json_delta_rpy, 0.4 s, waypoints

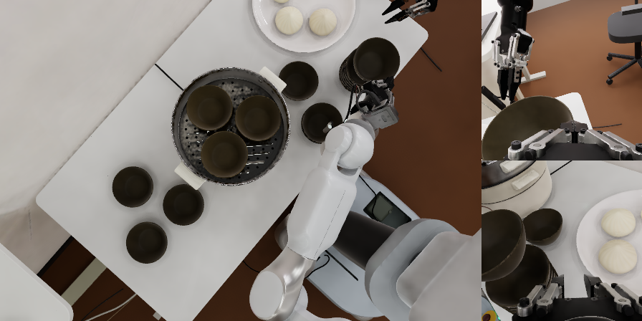R 497 -434 181, 31 66 -69, 77 -60 -22, 27. L 383 -302 213, 2 -83 -56, -96 14 -23, 3. Camera 482 159 1201, 4 -5 -100, -73 -68 0

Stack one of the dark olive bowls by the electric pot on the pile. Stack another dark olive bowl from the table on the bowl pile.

{"right": {"rotation": {"roll": 0.0, "pitch": 0.0, "yaw": 0.1}, "grip": 0.31}, "left": {"position": {"x": 5.2, "y": -11.0, "z": -57.8}, "rotation": {"roll": -0.3, "pitch": -0.4, "yaw": -0.5}, "grip": 0.00}}
